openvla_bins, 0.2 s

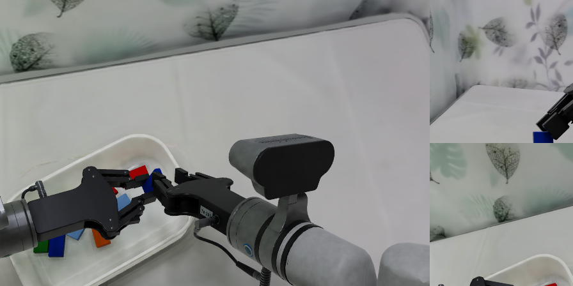R -52 45 653, -62 -27 74, 78 -12 61, 25. L -89 58 677, 87 -24 44, 42 82 -39, 18. Camera 747, 0 -42 -91

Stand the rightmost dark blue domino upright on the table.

125 127 131 128 126 129 110 128 127 128 129 128 128 54
